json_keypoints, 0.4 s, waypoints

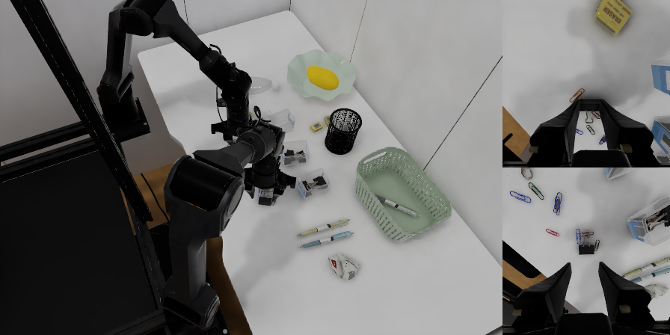R 243 -109 65, -1 -2 -100, 84 -55 0, 46. L 260 91 16, 0 0 -100, 93 -37 0, 32. Camera 38 -514 883, 21 50 -84, 92 -40 -1
{"right": {"points": [244.2, -106.8, 185.1, 215.5, -90.8, 65.0, 270.7, -127.0, 65.2]}, "left": {"points": [260.6, 90.5, 135.7, 284.3, 81.5, 15.6, 236.0, 100.5, 15.8]}}

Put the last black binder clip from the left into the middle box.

{"right": {"points": [245.0, -106.1, 185.1, 216.7, -89.5, 64.9, 272.8, -125.3, 65.2]}, "left": {"points": [260.6, 91.2, 172.9, 278.9, 84.4, 52.8, 241.3, 99.2, 53.0]}}
